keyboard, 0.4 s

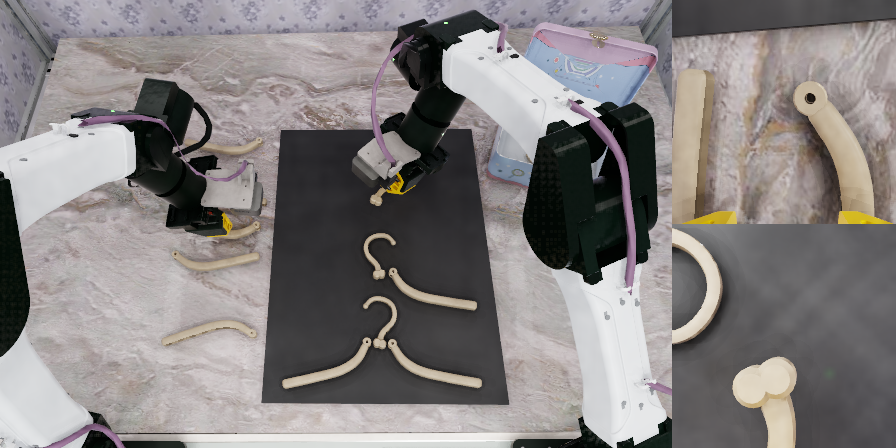R 66 644 385, -36 90 -26, -69 -7 72, 8. L -183 666 350, 35 93 9, -6 11 -99, 31. Camera 704, -2 90 44, 100 2 0

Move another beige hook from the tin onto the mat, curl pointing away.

R> d1 f11 s2 k2 l1 x8
